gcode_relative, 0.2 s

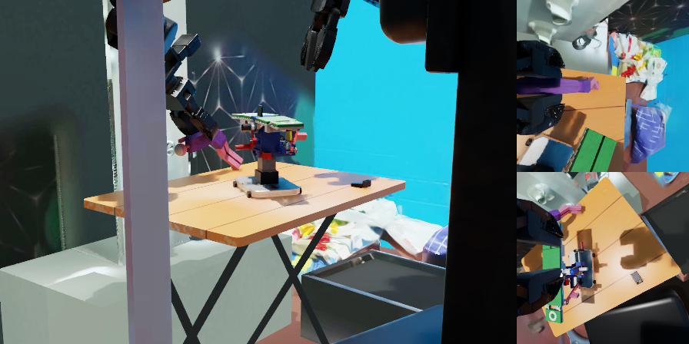R 371 -104 259, 11 26 -96, -94 35 -1, 34. L 561 55 101, 17 -66 -74, -96 -26 1, 24. Camera -696 858 311, 78 -60 -20, -61 -79 0

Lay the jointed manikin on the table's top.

T1 G91 G1 X0.1 Y-27.0 Z3.3 A0.0 B0.0 C0.0 S34.8
T2 G91 G1 X-4.5 Y1.6 Z22.1 A-0.1 B0.0 C1.9 S0.0
